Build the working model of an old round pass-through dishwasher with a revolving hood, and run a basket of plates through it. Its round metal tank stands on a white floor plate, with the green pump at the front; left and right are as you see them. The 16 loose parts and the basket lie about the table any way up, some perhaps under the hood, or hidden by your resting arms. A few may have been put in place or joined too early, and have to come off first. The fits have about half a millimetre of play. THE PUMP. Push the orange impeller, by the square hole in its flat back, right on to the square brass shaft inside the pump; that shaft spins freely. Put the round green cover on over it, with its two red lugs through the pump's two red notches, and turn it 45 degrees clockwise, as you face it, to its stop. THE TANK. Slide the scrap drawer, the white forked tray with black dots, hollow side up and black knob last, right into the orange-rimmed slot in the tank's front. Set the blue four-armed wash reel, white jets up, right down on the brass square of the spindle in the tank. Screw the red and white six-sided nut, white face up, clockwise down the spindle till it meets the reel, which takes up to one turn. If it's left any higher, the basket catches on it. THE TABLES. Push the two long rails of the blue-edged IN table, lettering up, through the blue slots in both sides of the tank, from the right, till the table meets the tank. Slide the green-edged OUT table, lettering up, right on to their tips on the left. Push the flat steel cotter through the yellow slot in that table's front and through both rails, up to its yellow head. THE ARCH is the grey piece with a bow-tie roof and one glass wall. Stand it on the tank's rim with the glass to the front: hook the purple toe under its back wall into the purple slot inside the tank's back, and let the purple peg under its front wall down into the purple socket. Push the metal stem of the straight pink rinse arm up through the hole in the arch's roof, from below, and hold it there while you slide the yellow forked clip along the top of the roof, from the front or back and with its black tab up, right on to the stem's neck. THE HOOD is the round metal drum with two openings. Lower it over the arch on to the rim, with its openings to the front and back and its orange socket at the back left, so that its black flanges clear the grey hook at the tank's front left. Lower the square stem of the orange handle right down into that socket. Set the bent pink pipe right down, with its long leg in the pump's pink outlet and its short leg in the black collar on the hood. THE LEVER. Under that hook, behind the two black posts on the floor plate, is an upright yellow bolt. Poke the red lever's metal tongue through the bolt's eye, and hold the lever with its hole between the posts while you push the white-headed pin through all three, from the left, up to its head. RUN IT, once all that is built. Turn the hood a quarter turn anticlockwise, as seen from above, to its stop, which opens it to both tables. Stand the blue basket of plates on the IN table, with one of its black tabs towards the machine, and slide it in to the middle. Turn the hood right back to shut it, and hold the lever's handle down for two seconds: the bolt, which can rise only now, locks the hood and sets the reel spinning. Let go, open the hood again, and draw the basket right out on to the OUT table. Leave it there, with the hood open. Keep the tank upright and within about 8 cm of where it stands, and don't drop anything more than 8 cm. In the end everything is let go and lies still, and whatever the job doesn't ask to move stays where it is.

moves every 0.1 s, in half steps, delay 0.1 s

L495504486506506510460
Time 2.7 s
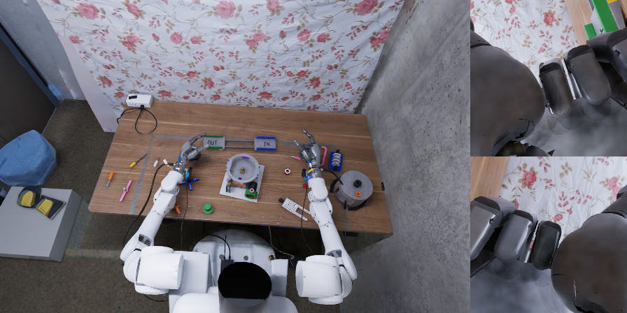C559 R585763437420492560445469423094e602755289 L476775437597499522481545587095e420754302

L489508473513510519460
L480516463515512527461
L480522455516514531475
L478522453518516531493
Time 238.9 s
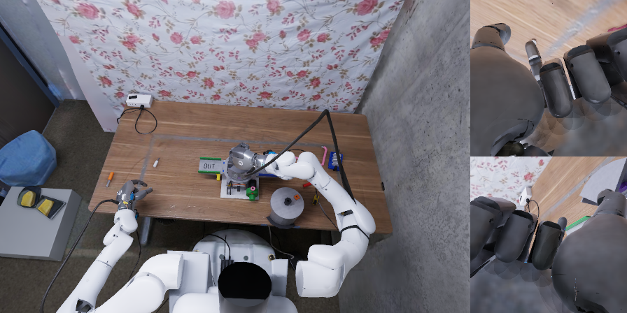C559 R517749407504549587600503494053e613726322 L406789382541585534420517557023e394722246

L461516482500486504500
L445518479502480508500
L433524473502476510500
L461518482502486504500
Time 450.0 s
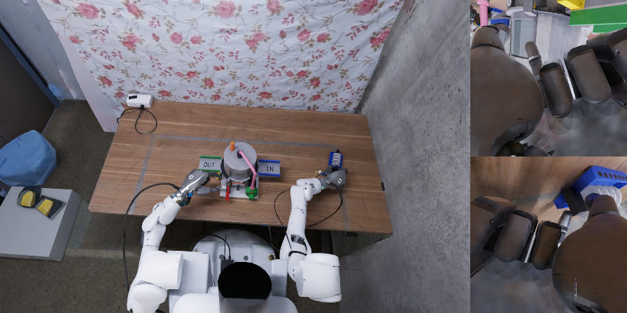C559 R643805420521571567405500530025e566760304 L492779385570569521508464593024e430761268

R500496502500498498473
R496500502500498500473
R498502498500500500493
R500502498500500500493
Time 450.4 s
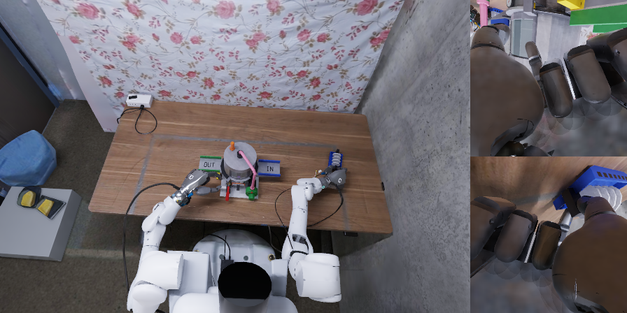C559 R643804420521571567405500530009e567760304 L492779385570569521508464593024e430761268

R500502498500500500493
R500482498
R500462498
R498442502
R498436502
R500458502
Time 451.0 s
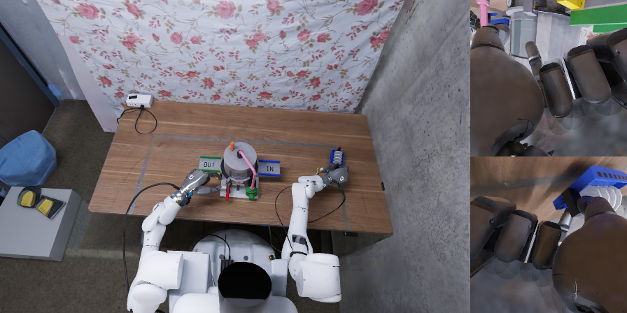C559 R643797420521571567405500530009e567760304 L492779385570569521508464593024e430761268

R500482500
hold
hold
hold
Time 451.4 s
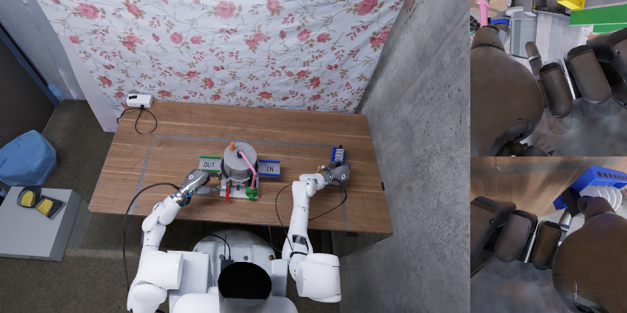C559 R643793420521571567405500530009e567760303 L492779385570569521508464593024e430761268

R482492499500488498493 L500472506496506508534
R466484496500476498493 L498442510491510516534
R460480492500472498493 L501418516493512518515
R460480492500472498493 L501416518495514518500
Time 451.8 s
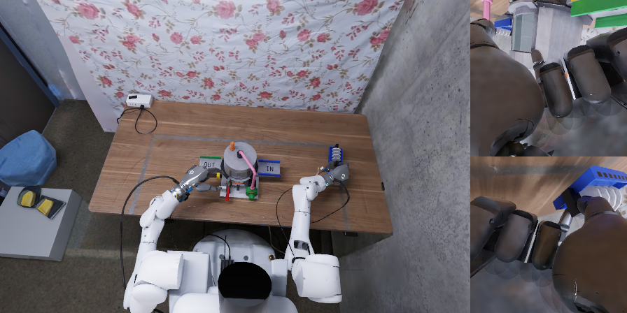C559 R640792420515571569402500522009e569762298 L491775385566574515514469594055e427760269

R460480494500474498493 L501418518495514518500
R462480492500474498493 L499418522495512520500
R460480494500474498493 L501418522495512520500
R462480494502474498493 L503418522495512520500
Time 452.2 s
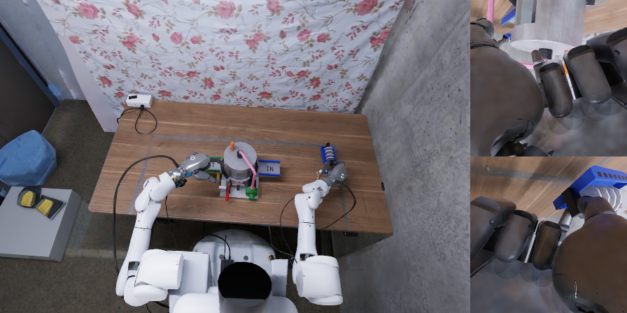C559 R631788419501571570400501500009e576764286 L491758388555583502527480594056e419757281

R454480494502470498493 L514426533493504522500
R452480492500468498493 L522434547491498526500
R462484492500476498493 L524444537495500520500
R458482492500474500493 L530456545497494520500
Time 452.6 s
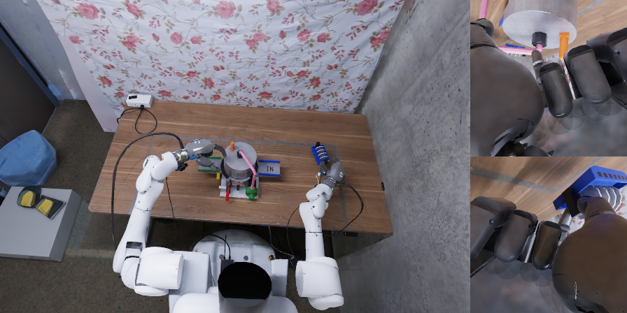C559 R622784418487571569402502480009e584764277 L493746395541591494531493595057e415752299

R448480492498468500493 L535470556493486524500
R466482492500478498493 L534472538497492518500e500462574
R460484492500476500493 L536476540499490520500e500454576
R439484491498466502493 L535490554497484526500
